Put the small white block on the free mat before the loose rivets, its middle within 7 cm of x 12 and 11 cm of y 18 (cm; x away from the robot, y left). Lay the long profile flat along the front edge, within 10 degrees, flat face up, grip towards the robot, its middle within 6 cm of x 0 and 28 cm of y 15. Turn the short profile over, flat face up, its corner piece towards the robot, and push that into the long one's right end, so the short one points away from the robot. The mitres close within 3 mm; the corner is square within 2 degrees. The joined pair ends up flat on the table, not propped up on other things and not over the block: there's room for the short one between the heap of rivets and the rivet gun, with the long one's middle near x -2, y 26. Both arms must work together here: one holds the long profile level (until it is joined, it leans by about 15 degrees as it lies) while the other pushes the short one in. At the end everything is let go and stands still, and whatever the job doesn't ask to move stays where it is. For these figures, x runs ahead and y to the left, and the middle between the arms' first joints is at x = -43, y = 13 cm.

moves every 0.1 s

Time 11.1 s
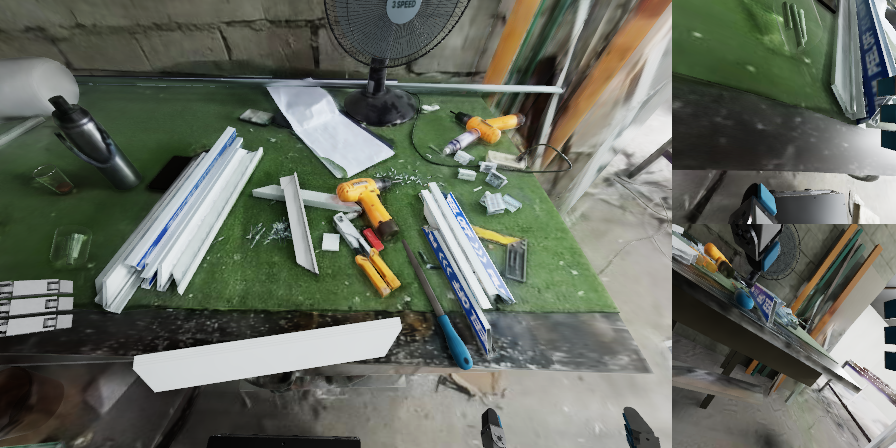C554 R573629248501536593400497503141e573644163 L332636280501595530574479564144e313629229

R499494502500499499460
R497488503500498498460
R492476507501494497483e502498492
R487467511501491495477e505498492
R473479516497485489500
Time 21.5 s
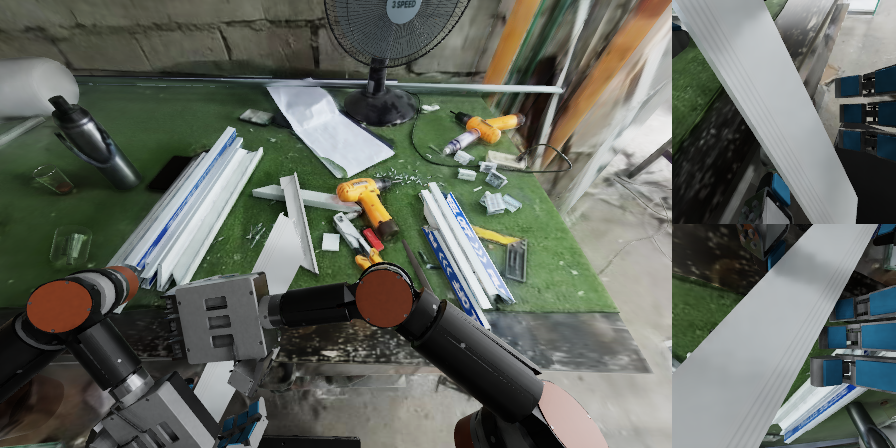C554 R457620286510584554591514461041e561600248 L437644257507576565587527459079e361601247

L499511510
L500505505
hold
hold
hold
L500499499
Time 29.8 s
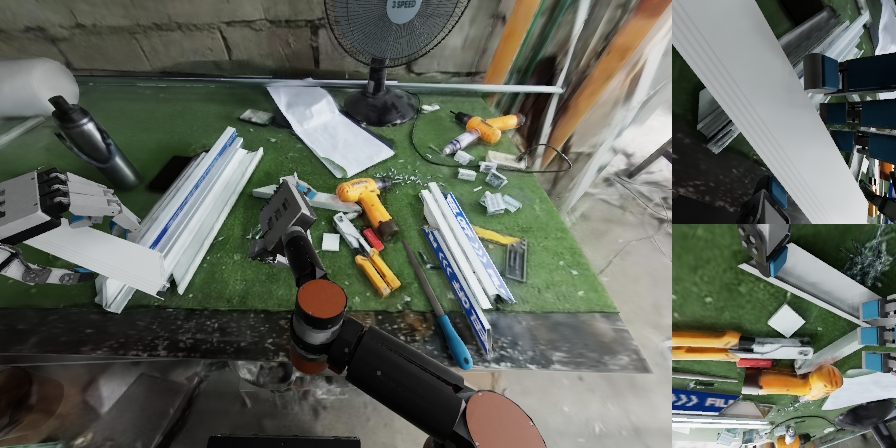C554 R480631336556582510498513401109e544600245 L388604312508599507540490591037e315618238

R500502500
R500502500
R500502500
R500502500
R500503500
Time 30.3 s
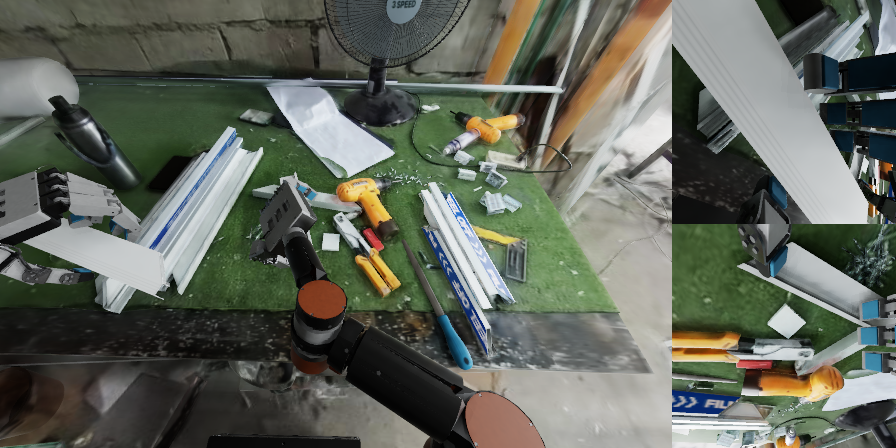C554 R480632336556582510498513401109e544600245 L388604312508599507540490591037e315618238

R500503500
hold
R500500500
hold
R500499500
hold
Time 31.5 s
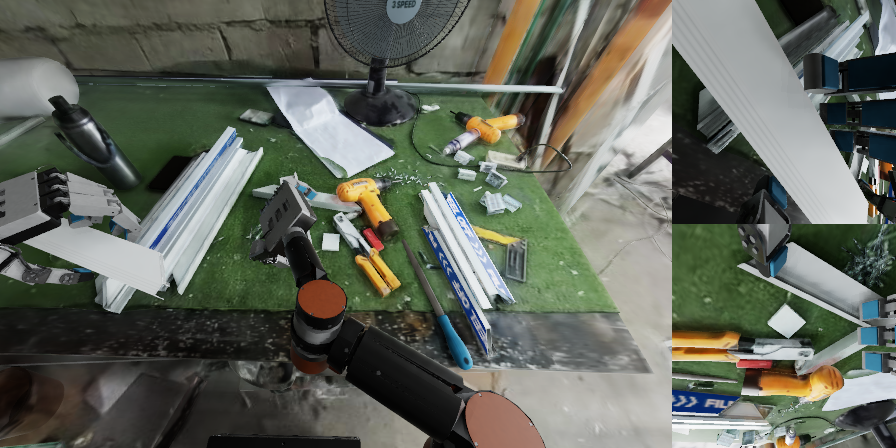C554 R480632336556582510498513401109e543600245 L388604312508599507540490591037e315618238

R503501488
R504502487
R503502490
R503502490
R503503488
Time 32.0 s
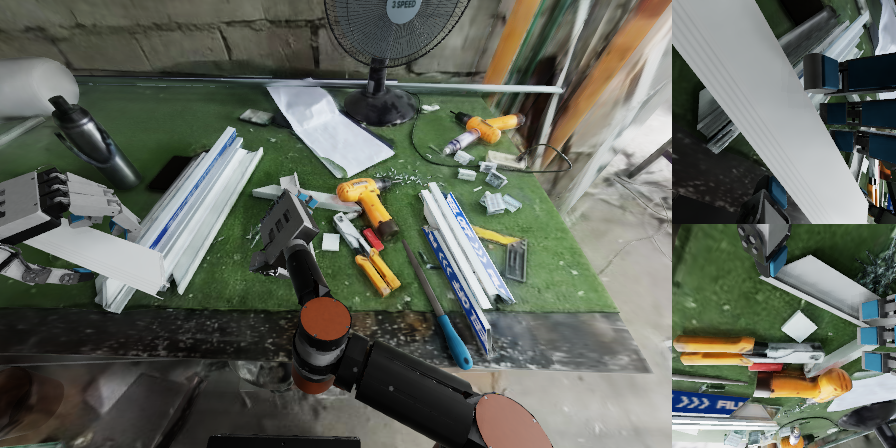C554 R482632329556582510498514401109e548604244 L388604312508599507540490591037e315618238

R504503487
R503502489
R503502489
R503502488
R504503487
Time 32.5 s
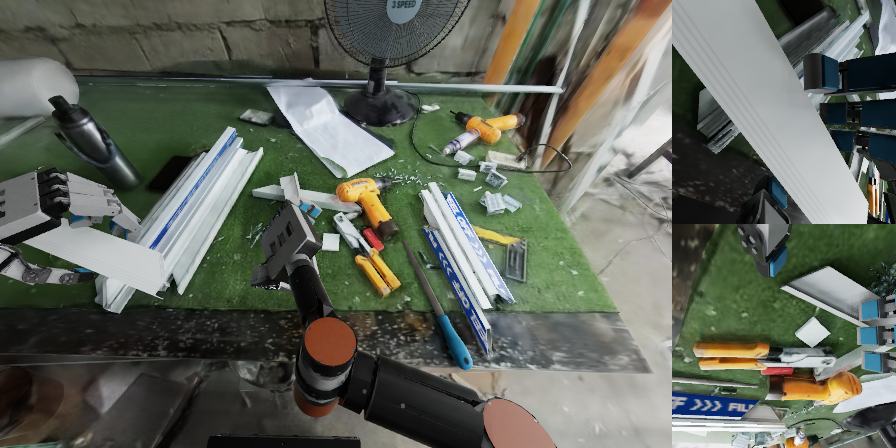C554 R483633322556582510498513401108e551608243 L388604312508599507540490591037e315618238

R503503490
R503503490
R503502487
R504503487
R503502490
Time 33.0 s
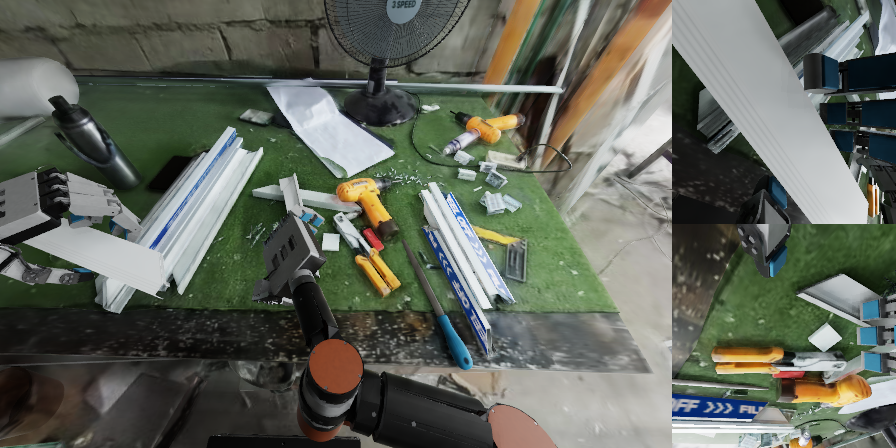C554 R485634317556582510498514401109e554611241 L388604312508599507540490591037e315618238

R503502489
R503502487
R503501487
R503501490e506500500
R503502490e507500500
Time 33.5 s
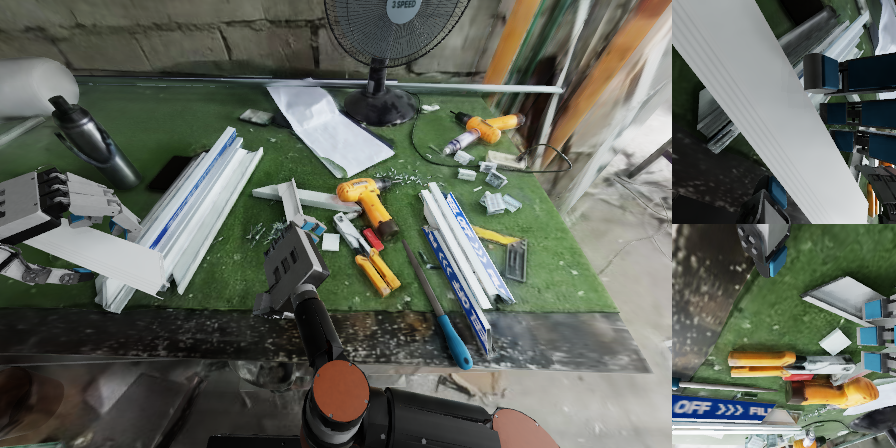C554 R486635310556582510498514401110e556614240 L388604312508599507540490591037e315618238

R504501488
R504501486
R503502489
R503502490
R503502488
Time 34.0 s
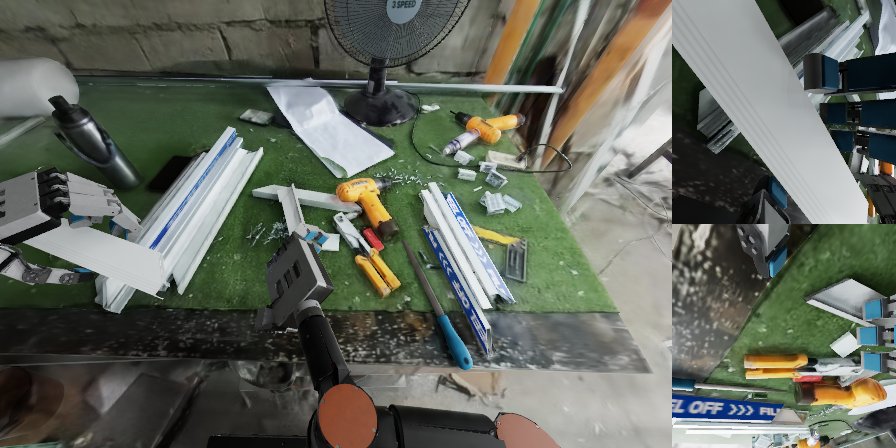C554 R488635304556582510498514401110e558616238 L388604312508599507540490591037e315618238

R503502486
R503501489
R503501490
R503502488
R503502486
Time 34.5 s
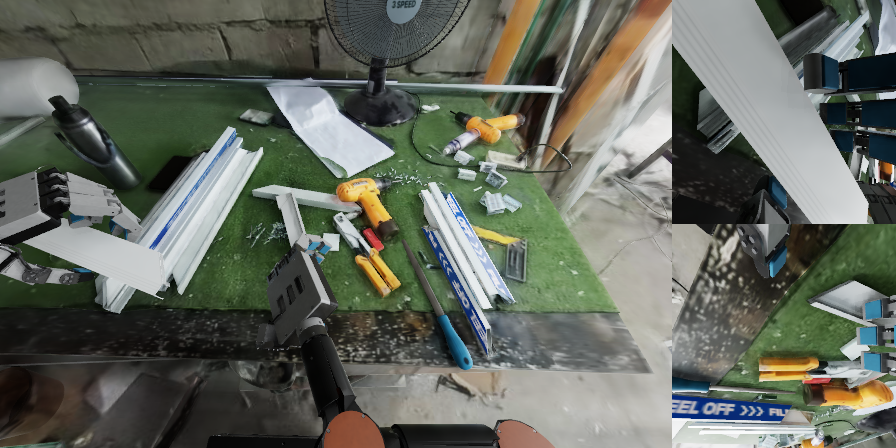C554 R489635297556582510498514401110e560618236 L388604312508599507540490591037e315618238

R503501489e504500500
R503501489e504500500
R504501488
R503502487
R502502489
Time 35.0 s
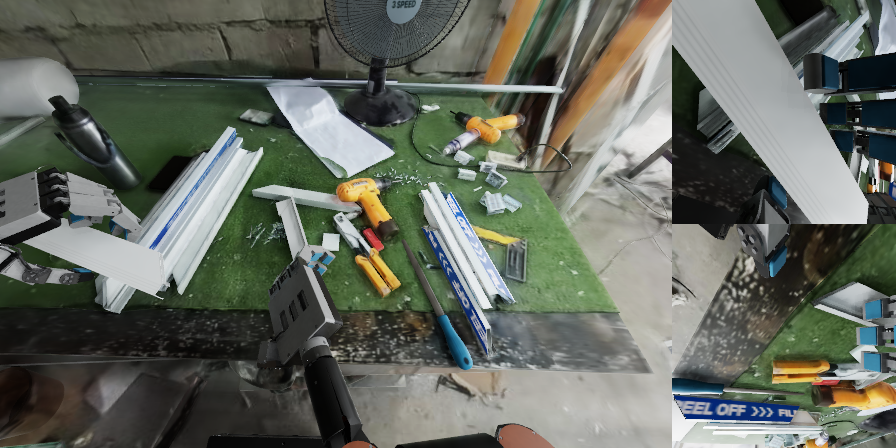C554 R491635291556582510498514401110e561620235 L388604312508599507540490591037e315618238

R503502489
R503501488
R503501488
R503502489
R502502490
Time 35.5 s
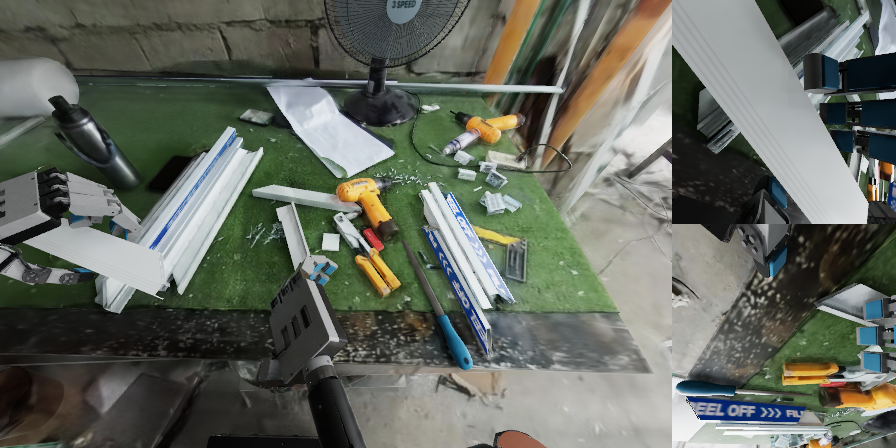C554 R492636286556582510498514401110e561622233 L388604312508599507540490591037e315618238

R502501491
R502501491
R502501492
R502501493
R502501494
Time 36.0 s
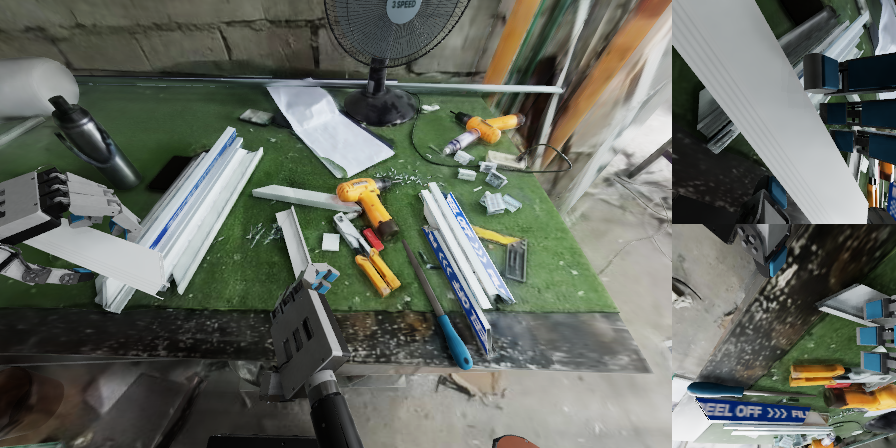C554 R494636281556582510498514401110e561624232 L388604312508599507540490591037e315618238

R501501495
R501501496
R501501496
R501501495
R501501496
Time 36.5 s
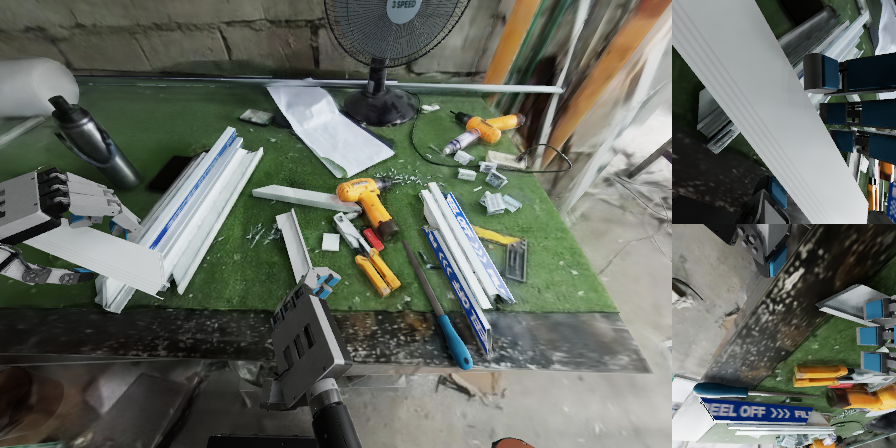C554 R494636279556582510498514401110e561624231 L388604312508599507540490591037e315618238

R500501496
R501501496
R501501497
R500501498
R500501497
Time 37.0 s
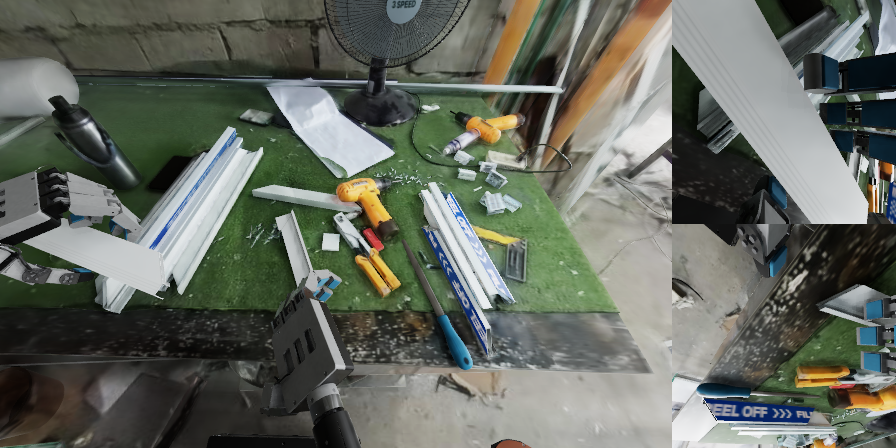C554 R494636278556582510498514401110e561625231 L388604312508599507540490591037e315618238

R501501497
R501501497
R500500497
R500500498
R501501498
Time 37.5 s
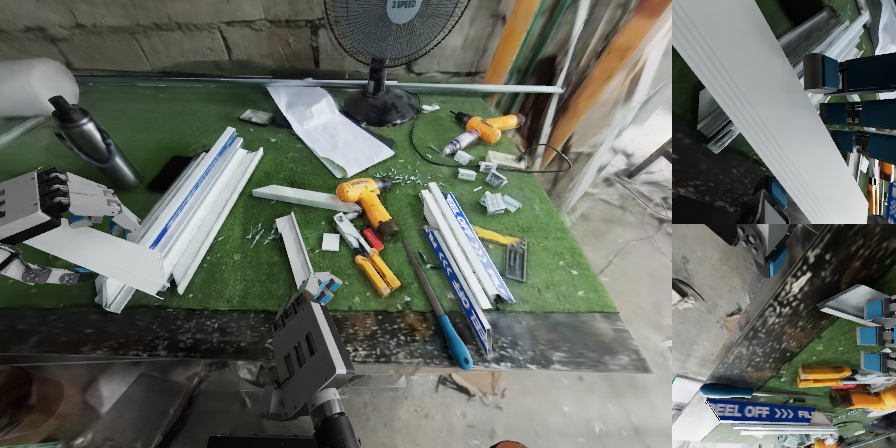C554 R495636276556582510498514401110e561625230 L388604312508599507540490591037e315618238

R501501497
R501501497
R500501498
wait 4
R500500500
hold
R500499500
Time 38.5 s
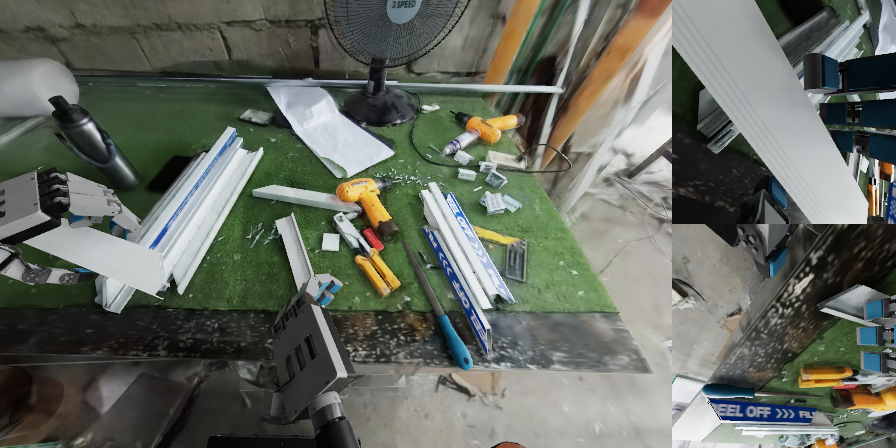C554 R495636275556582510498514401110e561626230 L388604312508599507540490591037e315618238

R500498500
hold
hold
hold
hold
hold
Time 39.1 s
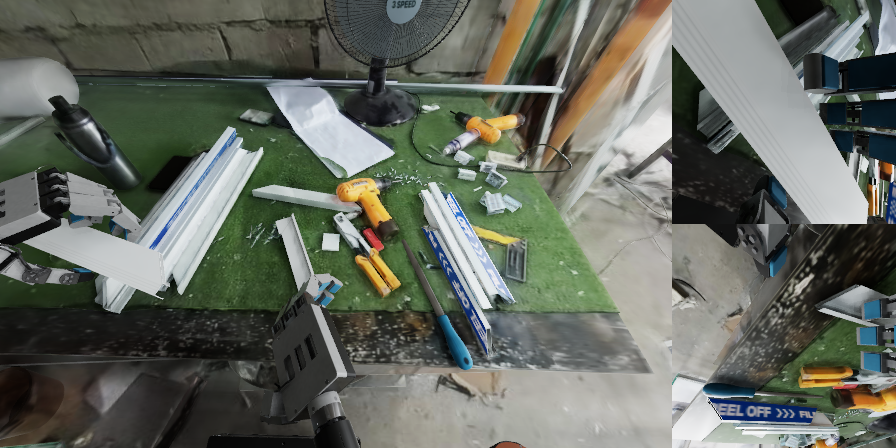C554 R495636275556582510498513401109e561625230 L388604312508599507540490591037e315618238

R500496504
R499492508
R498485520501500501500
R498481529
R499487542501500501500
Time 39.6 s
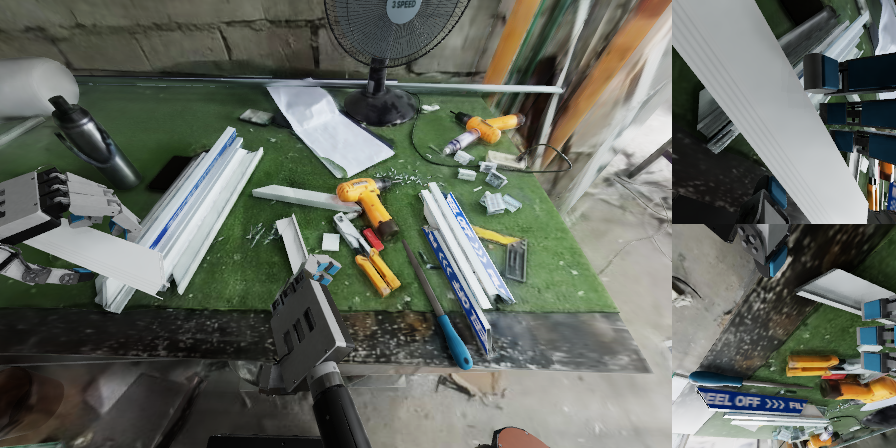C554 R494630286555583511499514401109e561620235 L388604312508599507540490591037e315618238

R498495552502499501500
R501498555503498501500
R501497555504496501500
R502496555504495499500
R502495555504495498500
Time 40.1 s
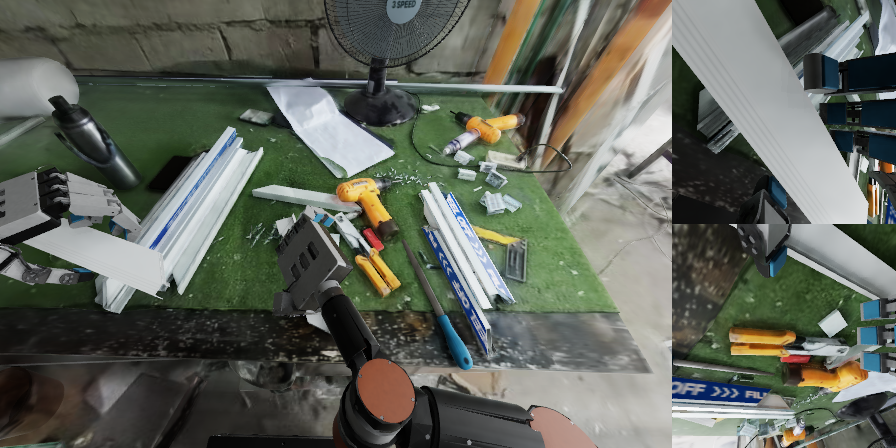C554 R493628315554582520506520402109e567612241 L388604312508599507540490591037e315618238

R501496555503496498500
R502497555501496496500
R501502547499497495500
R500507540499499496500
R499508526499499497500
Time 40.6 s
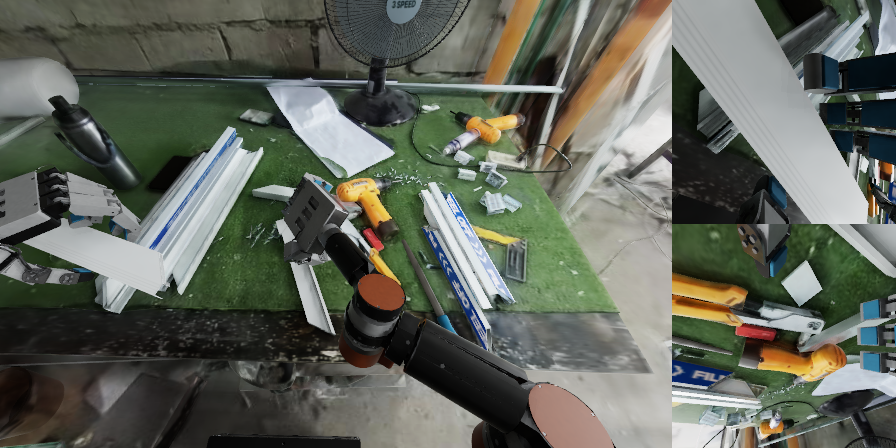C554 R494630340558578523513519403109e563601247 L388604312508599507540490591037e315618238

R500507515
R500504507
Re501494503
Re502494503
R502499501
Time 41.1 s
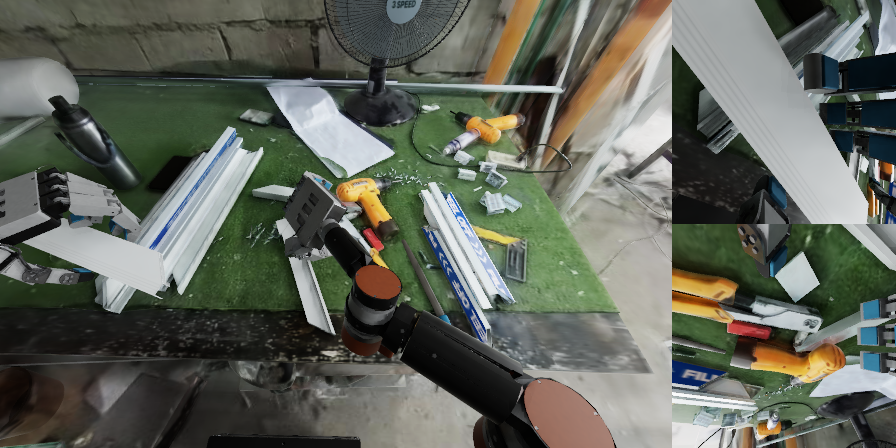C554 R494631342558578523513519403109e561599248 L388604312508599507540490591037e315618238

hold
hold
hold
hold
hold
hold
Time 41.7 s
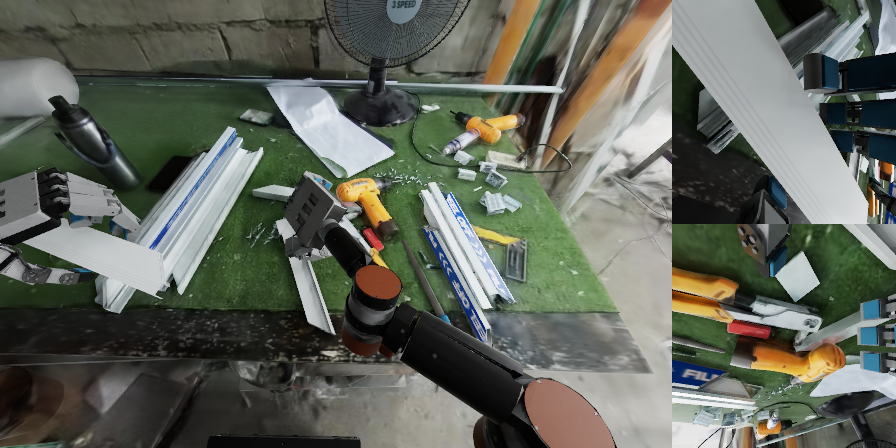C554 R494631342559578523513519403109e561599248 L388604312508599507540490591037e315618238

R500503498500501499460
R500506497500501499460
R499513498500500500492
R500519499500500501486
R500517499
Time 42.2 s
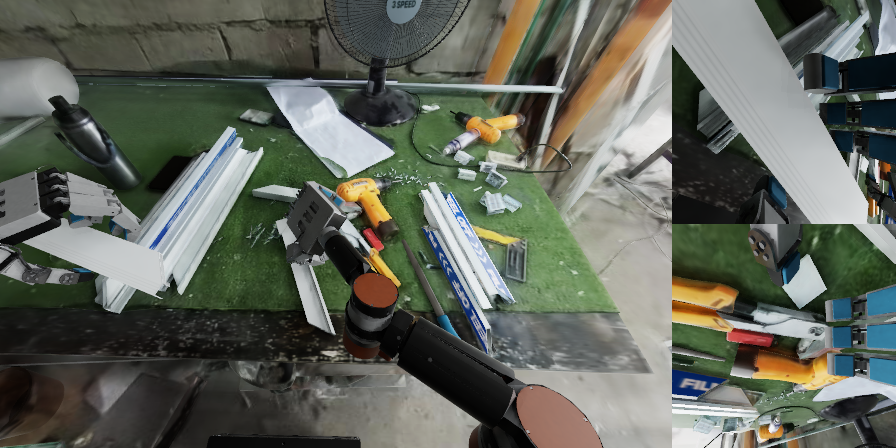C554 R494637342559578523513519403047e560603246 L388604312508599507540490591037e315618238

R500512499
R500506500
hold
hold
hold
R499501500
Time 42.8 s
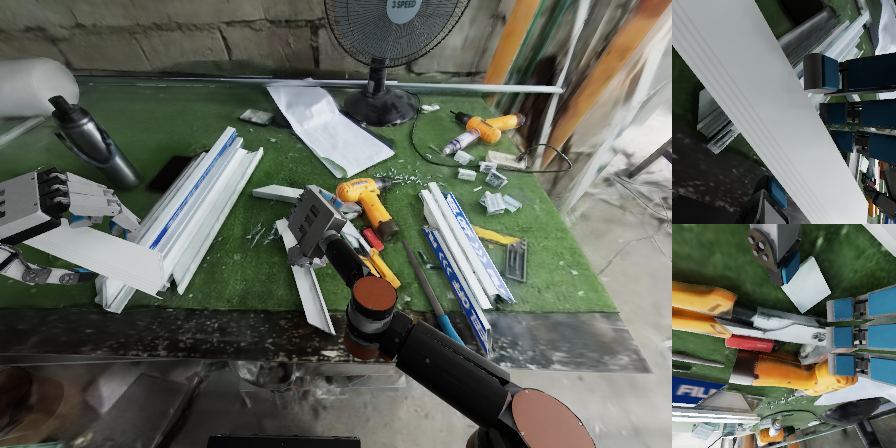C554 R494639342559578523512519403049e560605245 L388604312508599507540490591037e315618238

R500502500
R500502500
R500502500
R500503500
R500503500
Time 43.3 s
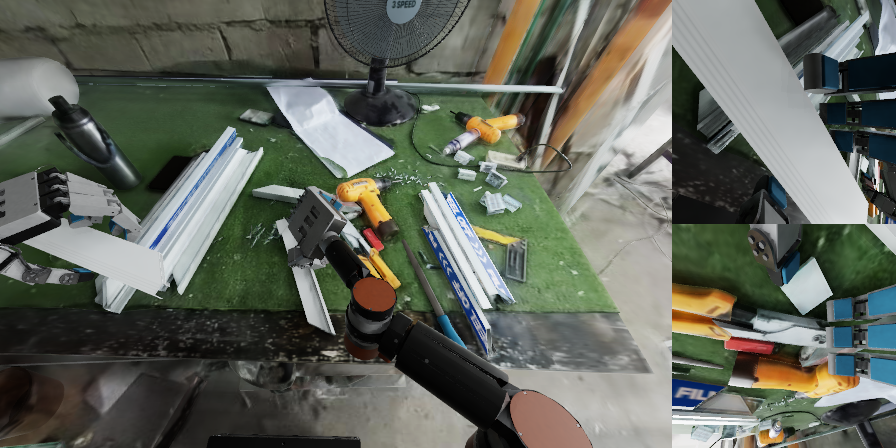C554 R494640342559578523512519403049e560605245 L388604312508599507540490591036e315618238

R500503500
R500502500
hold
R500502500
R500503500
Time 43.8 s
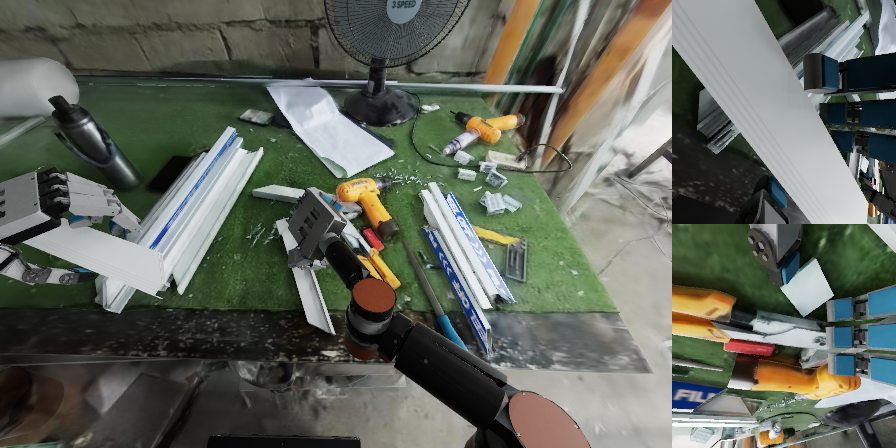C554 R494641342559578523513519403048e559606245 L388604312508599507540490591036e315618238

R500503500
R500500500
R500500500
R500500500
R500499500
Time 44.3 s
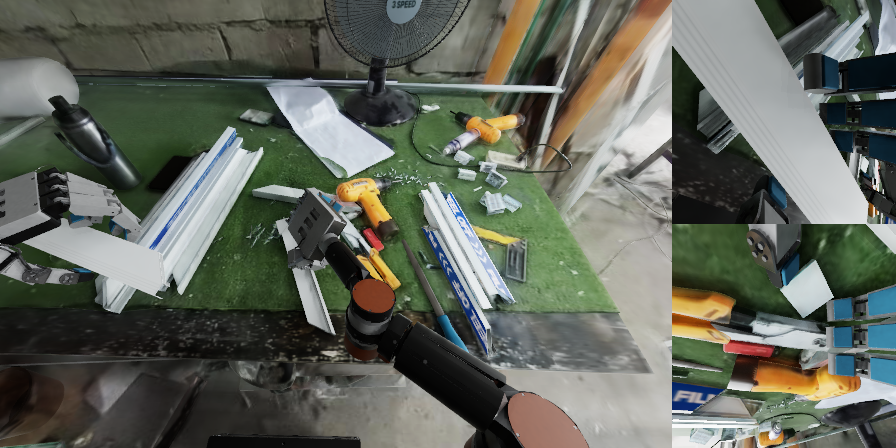C554 R494641342559578523513519403048e559606245 L388604312508599507540490591036e315618238

R500498500
hold
hold
hold
hold
R500500500500500500481
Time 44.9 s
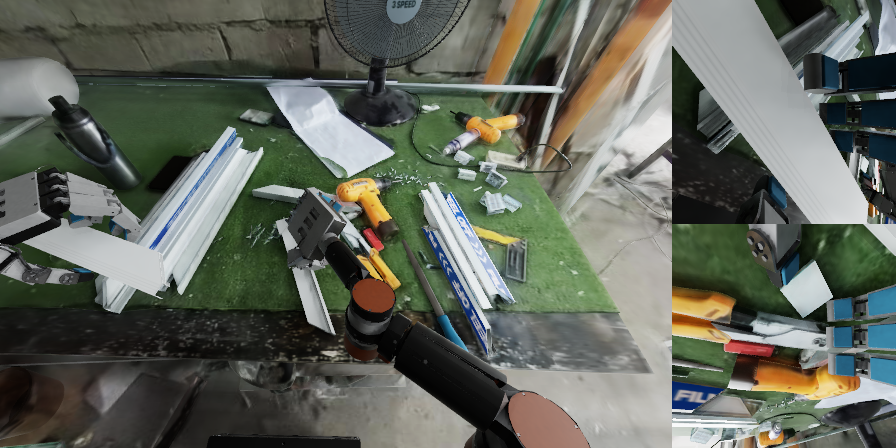C554 R494641341559578523513519403042e559606245 L388604312508599507540490591036e315618238

R500501500500500500481
hold
hold
hold
hold
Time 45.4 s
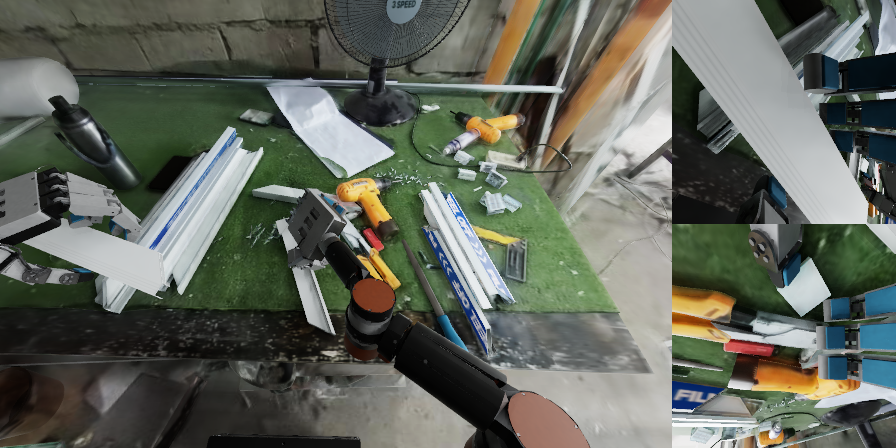C554 R494641342559578523513519403033e559606245 L388604312508599507540490591036e315618238

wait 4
R500496500
R500492500
R499481499
R497472498
R483478491501496500500
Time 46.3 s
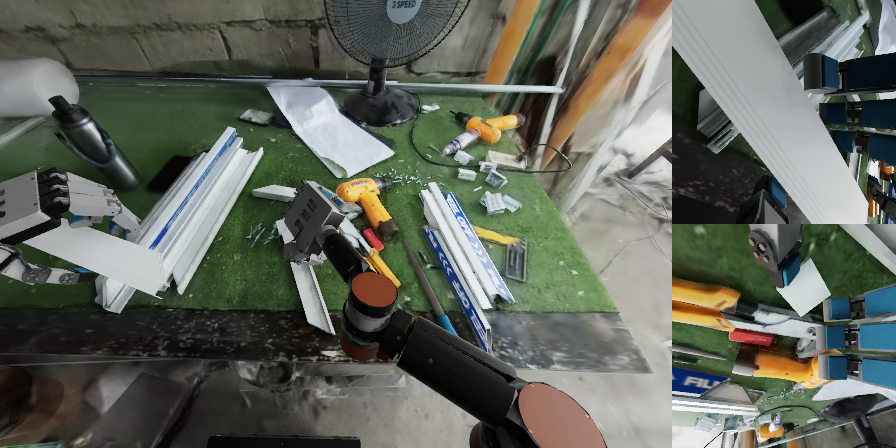C554 R492633340559578523513519403032e560601247 L388604312508599507540490591036e315618238

R471487484500493500500
R466495481500492500500
R465498481501492500500
R464500480500492500500
R464500480500493500500
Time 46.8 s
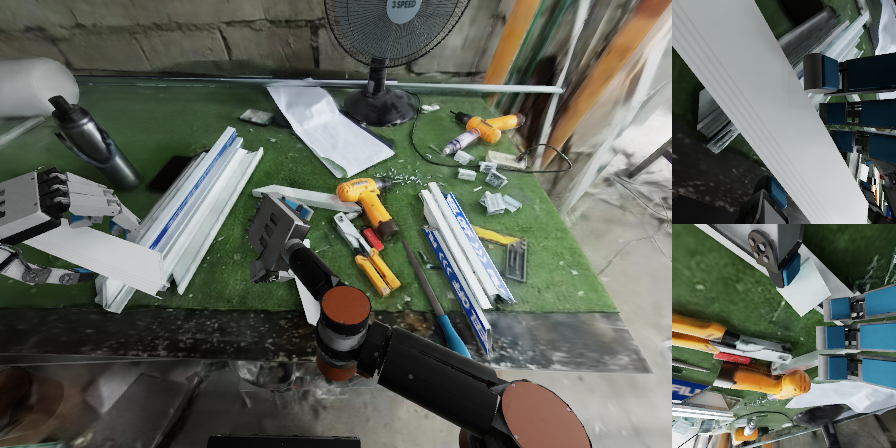C554 R474631331555578531527519406032e554599247 L388604312508599507540490591036e315618238

R465499480500493500500
R464500480500492500500e485494499
R465503480500492500500
R467505481500493499500
R479516488500495500500
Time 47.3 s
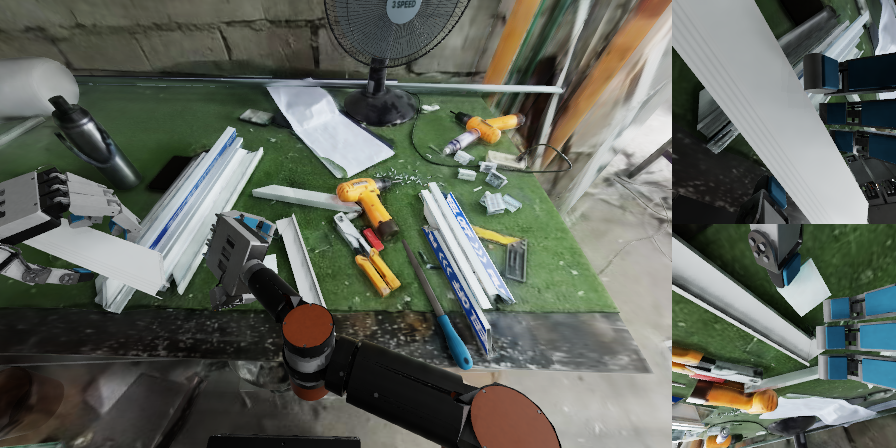C554 R456633321550578538540519410033e546598246 L388604312508599507540490591036e315618238

R491526495
R498522498
R499513498
R500506500
R499502500
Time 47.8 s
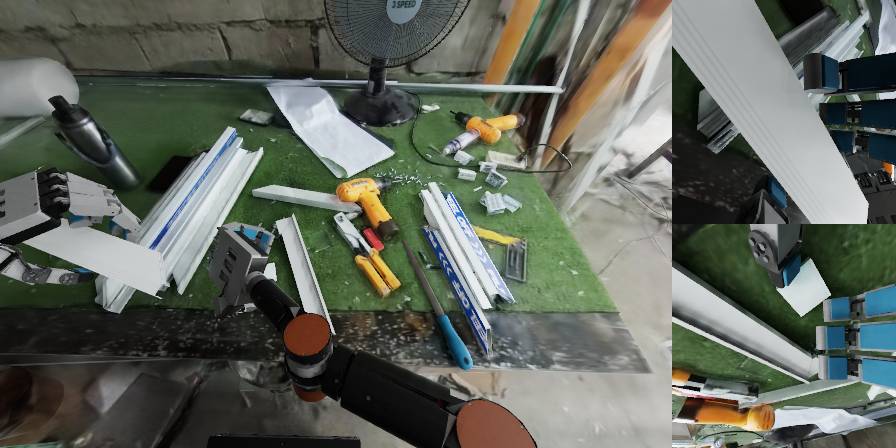C554 R455641320550578539540519411033e544605243 L388604312508599507540490591036e315618238

hold
hold
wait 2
R500500500500500500529
R500500500500500500528
R500500500500500500512
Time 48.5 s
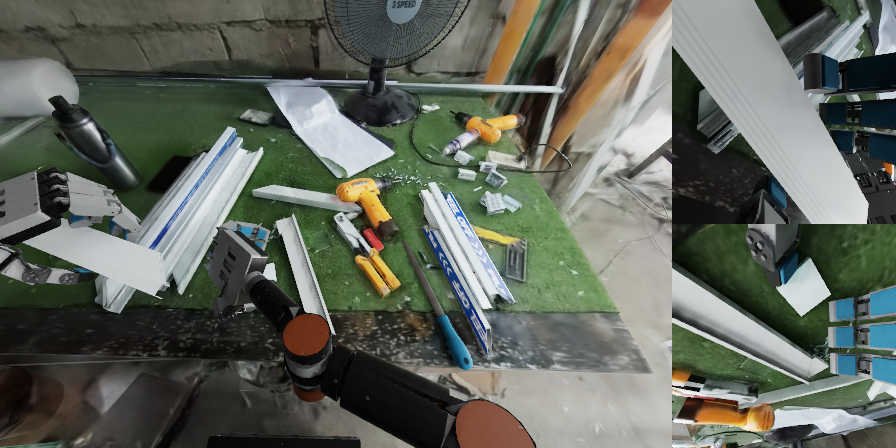C554 R455641320550578539540519411054e544604243 L388604312508599507540490591036e315618238

hold
hold
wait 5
R500489500500500500540
R500478500500500500540
R506478504500501500540
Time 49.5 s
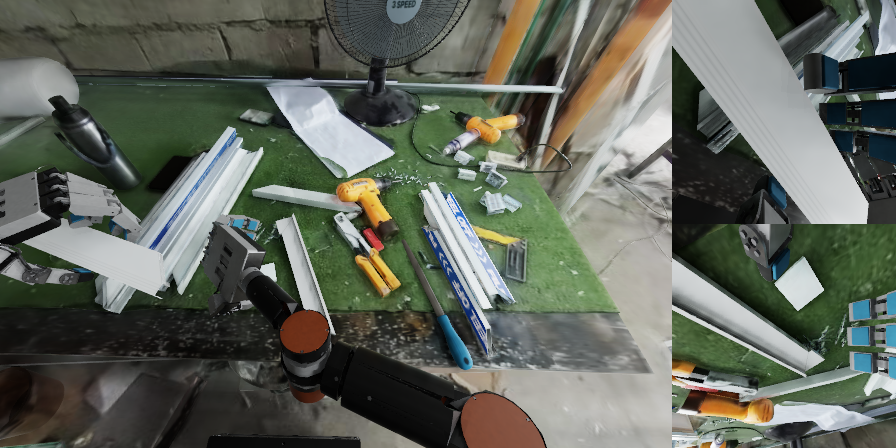C554 R455635320549578538540519410098e545601245 L388604312508599507540490591036e315618238

R511482507500503501540
R522485513500507502533
R531487518500509503515
R535493521500510503500
R536498522499510503500
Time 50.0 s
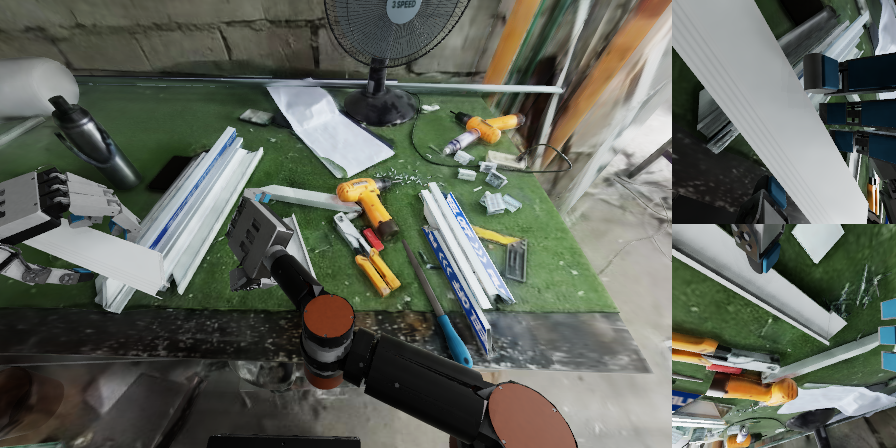C554 R469629328551580531526520406136e552599247 L388604312508599507540490591036e315618238

R536504522499510503500
R536508522499510503500
R528509516499508502500
R520507512500506502500
R510504506
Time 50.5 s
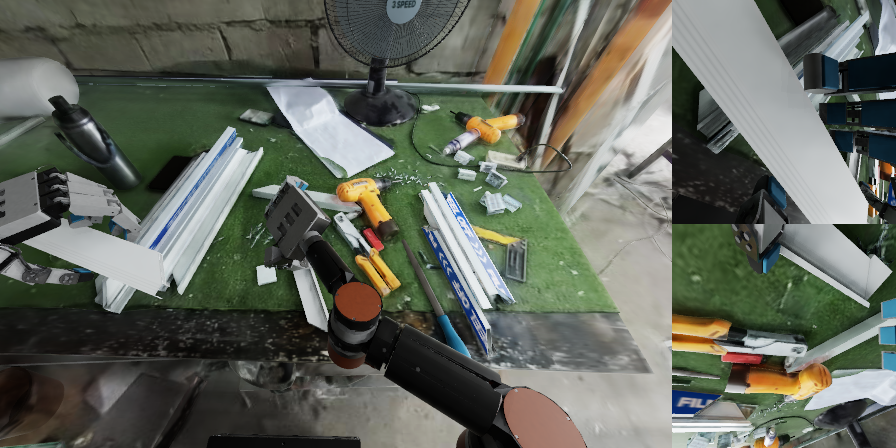C554 R483632337551583523512520403137e557603246 L388604312508599507540490591036e315618238

R503502501
hold
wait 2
R501502501498499498500
R501503502496498497500
R501503504494497496500
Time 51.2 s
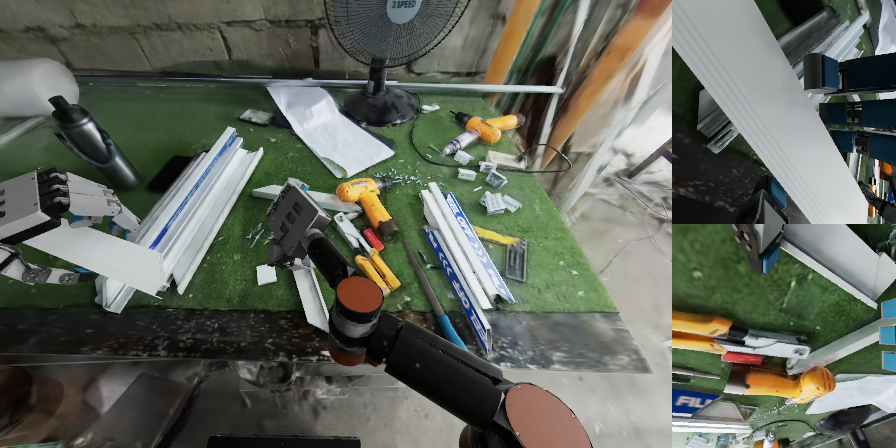C554 R484633337552583521513516402137e557601247 L388604312508599507540490591036e315618238

R501504504493497496500
R502501500496498497500
R502500496497498499500
R507499493
R509498489498499499500
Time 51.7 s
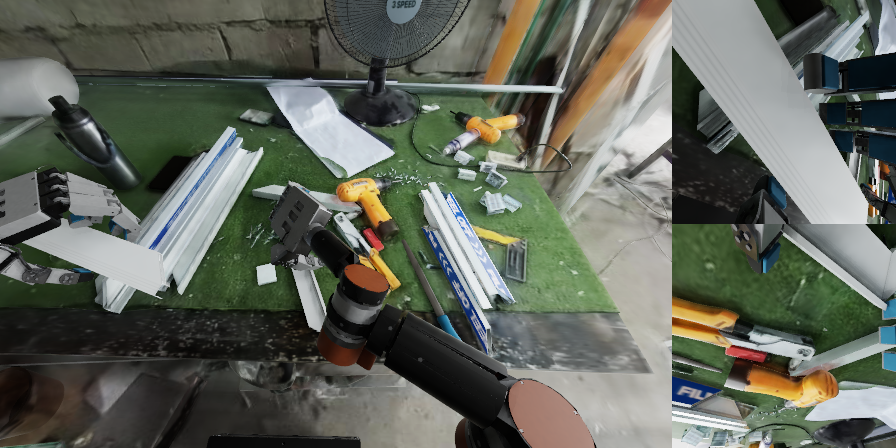C554 R487634336556581517518507402137e557598248 L388604312508599507540490591036e315618238

R509500492
R507499496
R511500494499499499500
R516501491498499498500
R520501488498499497500
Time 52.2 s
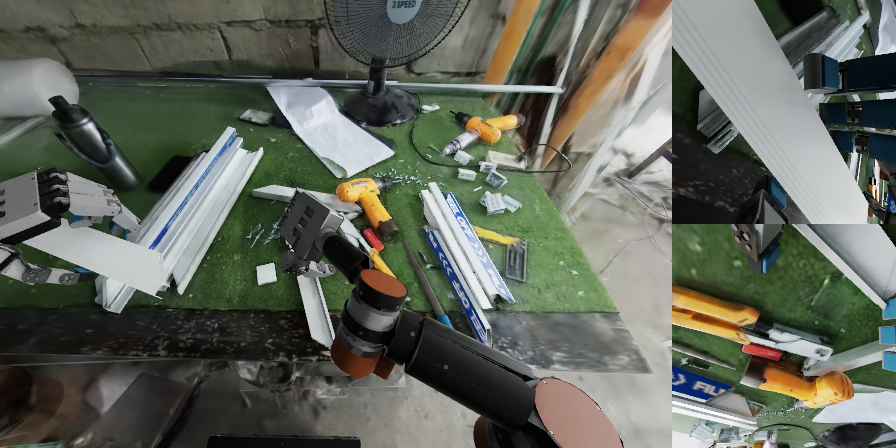C554 R493634331558580515520504402137e564598248 L388604312508599507540490591036e315618238

R522501486498498497500
R523499485498498497500
R523498485498498497500
R521498484498498498500
R521497483497499498500
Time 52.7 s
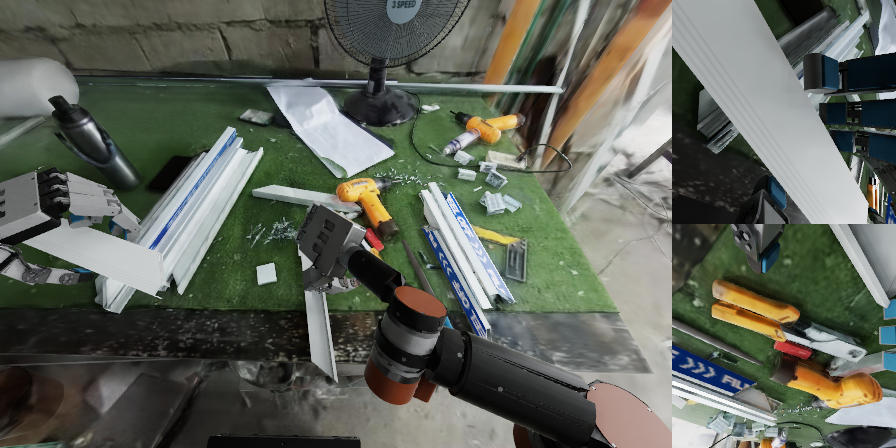C554 R504634322561578515523501403138e578598247 L388604312508599507540490591036e315619238

R520498482498499498500
R518498481
R518499480
R517500478499500499500
R513501480e519497494
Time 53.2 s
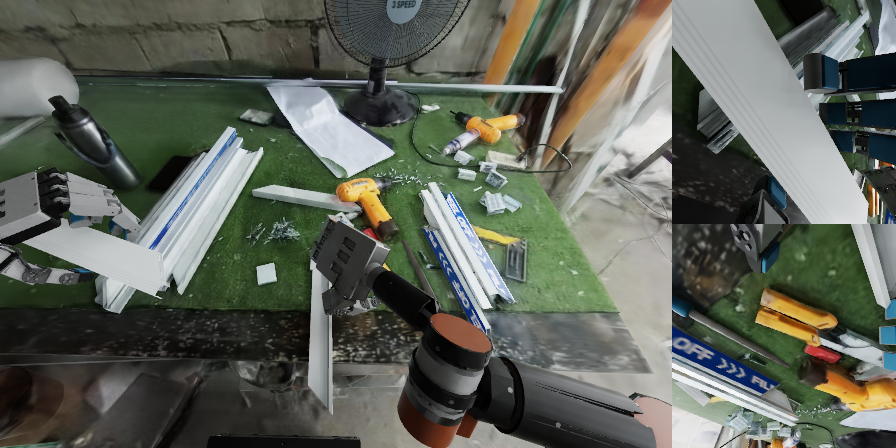C554 R513633312562577514524499403139e588599244 L388604312508599507540490591036e315619238

R510501482e517497495
R500500500
R500500500
R499499491
R501501496
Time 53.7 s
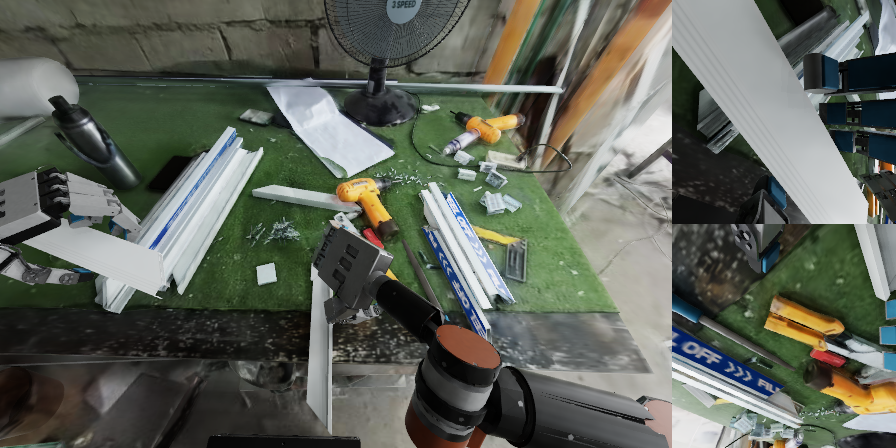C554 R514633308563577514524498403139e591599243 L388604312508599507540490591036e315619238

hold
hold
R500496498501499504500
R500491497503498506500
R504490489507493510500
R507489480509489515500
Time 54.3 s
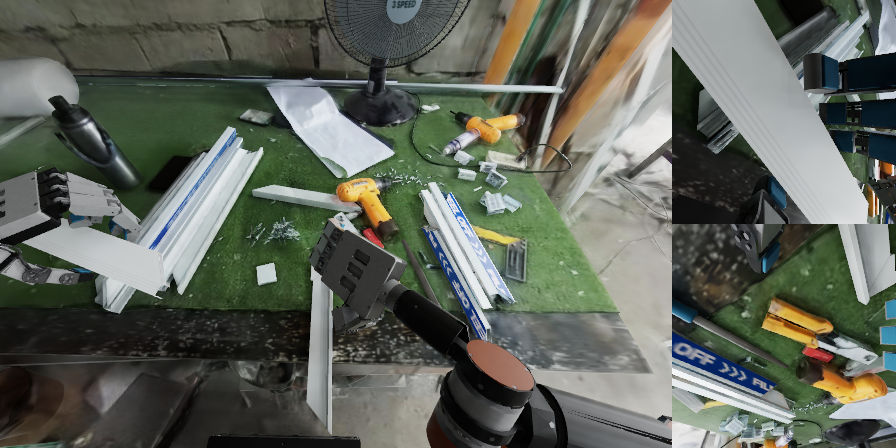C554 R514629305550583526531510406139e599603235 L388604312508599507540490591036e315619238

R516500466510485516500e557523443
R521509454513482515500e559523423
R529510448510482506500
R531508445506483498500
R530502450502479493500
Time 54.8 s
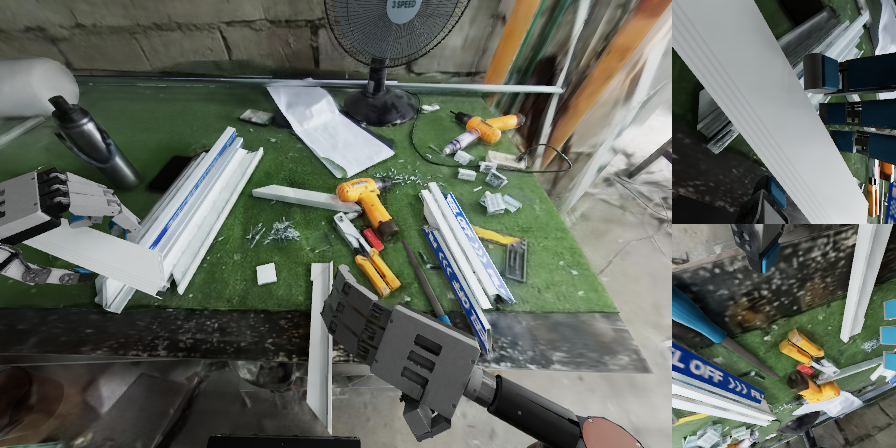C554 R524630278523582552559530425139e624605205 L388604312508599507540490591036e315619238

R529501454497474492500
R525504469494477493500
R518511479492480494500
R510510488495486496500e496504508
R506508496497493498500e494512505
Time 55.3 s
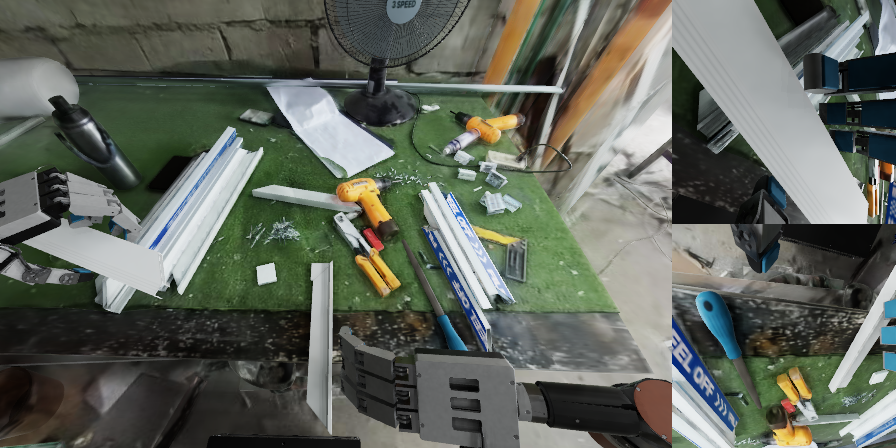C554 R534634264513586549585516449139e630595202 L388604312508599507540490591036e315619238

R501505498498497500500
hold
hold
hold
R501503500502499500500
R501505501505499500500
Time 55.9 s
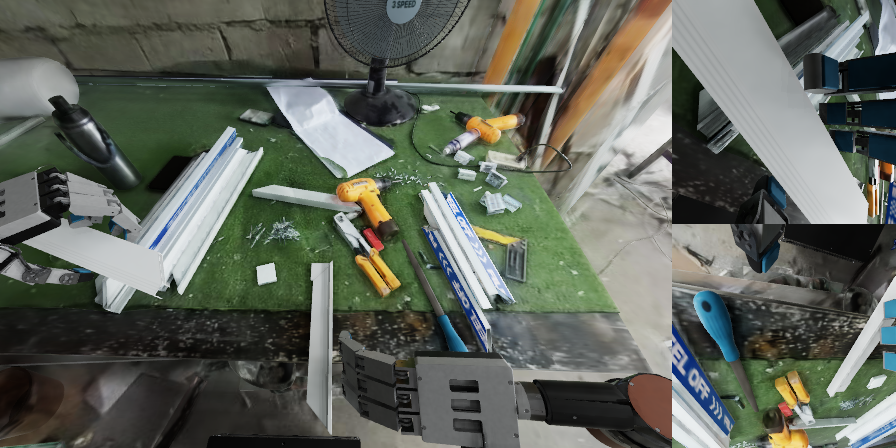C554 R534635264512585551586517452139e629597203 L388604312508599507540490591036e315619238

R502512501507499499500
R502519501509498499500
R487513499505498500500e493518499
R472505496e488519510
R467500493
